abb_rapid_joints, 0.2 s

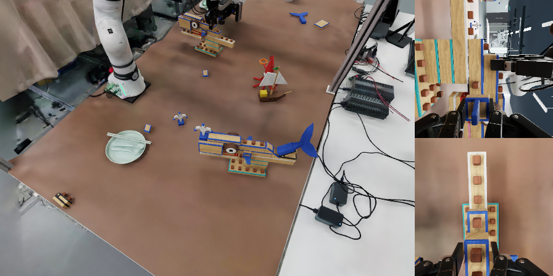R joints 52 14 15 -118 -6 132 74, 223 12 171, 1 0 -100, -5 -100 0, 42. L joints 5 21 -34 -163 -111 104 94, 186 129 143, -10 -99 -5, 0 -5 100, 31. Camera 838 -1160 901, -28 50 -82, 88 48 -1
T_ROB_R: MoveAbsJ [52.1,14.0,15.5,-118.4,-5.7,131.6,74.1], vmax, fine, tool0;
T_ROB_R: g_MoveTo 41.9;
T_ROB_L: MoveAbsJ [5.1,21.0,-33.7,-163.1,-111.0,103.6,93.9], vmax, fine, tool0;
T_ROB_L: g_MoveTo 31.3;

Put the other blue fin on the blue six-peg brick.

T_ROB_L: MoveAbsJ [2.3,27.5,-34.1,-159.7,-115.8,104.0,98.7], vmax, fine, tool0;
T_ROB_L: g_MoveTo 0.5;
